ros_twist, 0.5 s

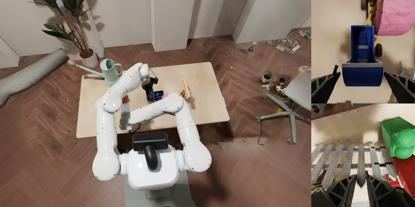R 391 119 127, 49 -10 -87, 18 98 -1, 14. L 543 -2 197, 1 -18 -98, -100 -9 1, 75. Camera -138 -21 1304, 46 -1 -89, -6 -100 -2

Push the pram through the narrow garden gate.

right_twist: {linear: {x: 0.000, y: 0.000, z: 0.000}, angular: {x: 0.00, y: 0.00, z: 0.00}}
right_gripper: {position: 0.000}
left_twist: {linear: {x: 0.001, y: -0.001, z: -0.029}, angular: {x: 0.00, y: 0.00, z: 0.00}}
left_gripper: {position: 0.076}
